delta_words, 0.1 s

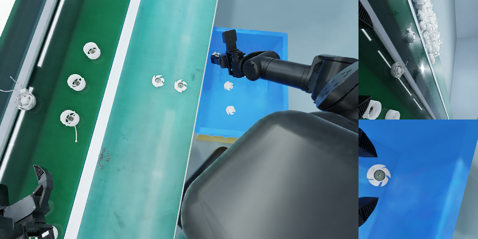R 196 986 532, -16 80 58, 96 -1 28, 61. L -440 635 -4, -49 28 82, 86 1 51, 94. Camera 766, 0 98 22, 100 0 0

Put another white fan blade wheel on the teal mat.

R left 6 down 17 away 9 tipaway 0 open 1
